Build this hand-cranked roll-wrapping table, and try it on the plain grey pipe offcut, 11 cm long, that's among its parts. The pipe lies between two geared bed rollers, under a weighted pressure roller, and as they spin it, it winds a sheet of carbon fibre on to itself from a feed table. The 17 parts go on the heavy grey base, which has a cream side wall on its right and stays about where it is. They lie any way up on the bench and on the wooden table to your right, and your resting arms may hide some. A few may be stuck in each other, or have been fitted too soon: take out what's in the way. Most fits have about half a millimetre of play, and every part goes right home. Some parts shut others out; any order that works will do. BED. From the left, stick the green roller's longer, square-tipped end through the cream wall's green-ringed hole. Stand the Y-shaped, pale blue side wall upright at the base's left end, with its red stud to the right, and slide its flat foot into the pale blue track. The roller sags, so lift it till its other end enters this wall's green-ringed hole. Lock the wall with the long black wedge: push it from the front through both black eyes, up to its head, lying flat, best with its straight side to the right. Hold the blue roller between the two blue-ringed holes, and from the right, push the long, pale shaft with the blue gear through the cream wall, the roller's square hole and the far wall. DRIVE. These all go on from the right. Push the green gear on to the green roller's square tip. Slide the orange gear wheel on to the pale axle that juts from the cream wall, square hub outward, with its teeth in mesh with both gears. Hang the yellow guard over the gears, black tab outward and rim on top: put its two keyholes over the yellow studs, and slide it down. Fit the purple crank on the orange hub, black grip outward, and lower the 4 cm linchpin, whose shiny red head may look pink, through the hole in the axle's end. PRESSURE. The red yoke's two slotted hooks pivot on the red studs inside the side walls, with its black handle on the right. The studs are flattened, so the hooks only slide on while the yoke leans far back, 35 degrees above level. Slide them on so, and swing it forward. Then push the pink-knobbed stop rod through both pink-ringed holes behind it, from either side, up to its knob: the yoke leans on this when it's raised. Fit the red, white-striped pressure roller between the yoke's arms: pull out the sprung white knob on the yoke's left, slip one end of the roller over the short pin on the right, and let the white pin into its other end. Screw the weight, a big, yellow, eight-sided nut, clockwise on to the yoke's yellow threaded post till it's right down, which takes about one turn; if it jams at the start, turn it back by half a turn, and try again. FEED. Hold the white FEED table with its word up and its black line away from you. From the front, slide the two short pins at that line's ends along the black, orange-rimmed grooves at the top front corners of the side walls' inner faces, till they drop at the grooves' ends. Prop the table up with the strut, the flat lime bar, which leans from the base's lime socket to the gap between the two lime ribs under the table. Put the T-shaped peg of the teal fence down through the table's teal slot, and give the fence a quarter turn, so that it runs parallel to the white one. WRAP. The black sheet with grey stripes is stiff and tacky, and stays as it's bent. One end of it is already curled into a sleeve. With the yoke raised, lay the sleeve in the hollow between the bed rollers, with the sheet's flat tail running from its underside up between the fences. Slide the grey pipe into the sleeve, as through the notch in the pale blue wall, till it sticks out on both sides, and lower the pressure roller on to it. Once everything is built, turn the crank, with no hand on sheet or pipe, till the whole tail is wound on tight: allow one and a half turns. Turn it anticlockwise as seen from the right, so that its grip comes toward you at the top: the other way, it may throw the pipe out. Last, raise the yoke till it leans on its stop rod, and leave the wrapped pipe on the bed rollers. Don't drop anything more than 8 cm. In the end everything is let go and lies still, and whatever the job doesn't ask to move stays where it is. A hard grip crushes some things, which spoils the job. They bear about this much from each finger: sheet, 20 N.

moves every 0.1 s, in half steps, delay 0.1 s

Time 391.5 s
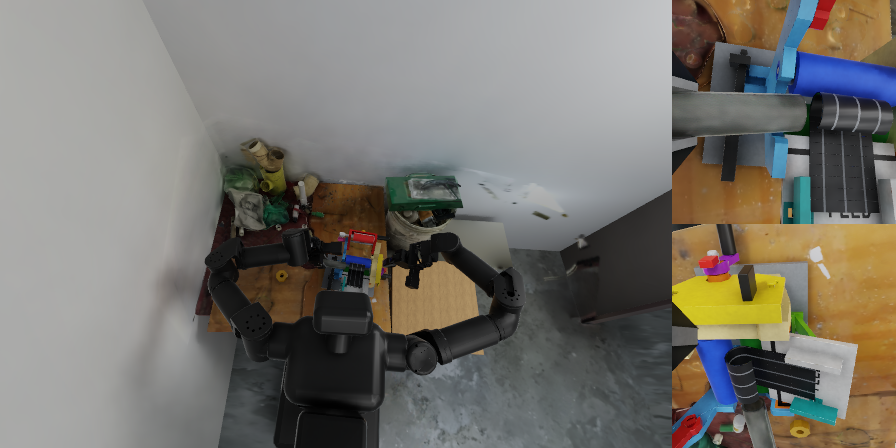C562 R555802362445583510418444515000e629719301 L494811367529596498492501400032e408748336

R449530499496498482500 L503502501
R447538505497500479500 L503502501
R447532496497496484500 L504502500
R467534495496496491500 L504502500
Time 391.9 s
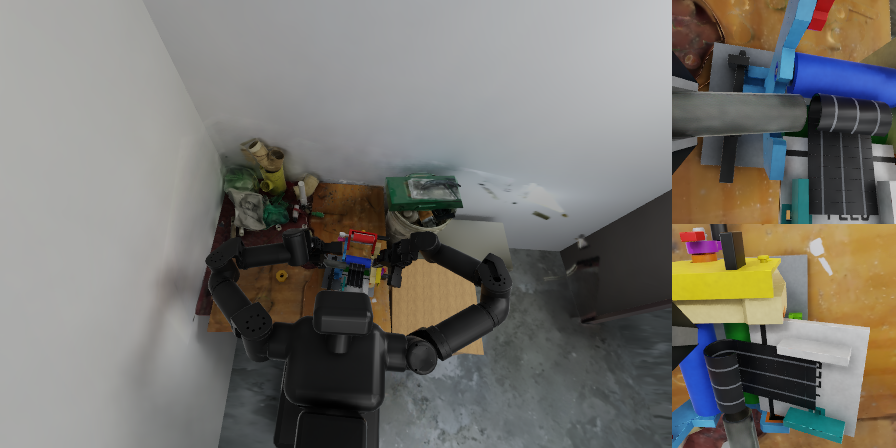C562 R545808363457590508412456516000e624719310 L494811367529596498492501400032e409748336

R479538499
R489532501 L503502501e500488504
R490524498 L503502501e501488506
R487518501 L502500504
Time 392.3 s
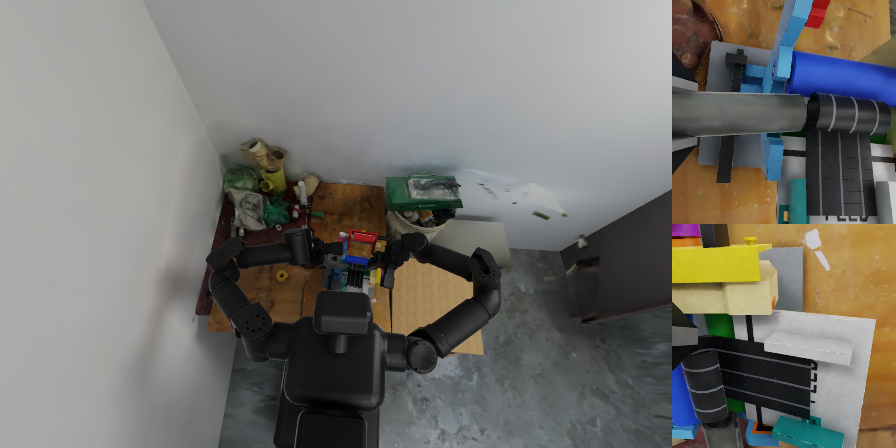C562 R542814363458590507411457516000e621721315 L495812367529596498492501400032e409747337

R491512500 L504502500
R497504499 L504502500
L504502500499500498490
L504502500
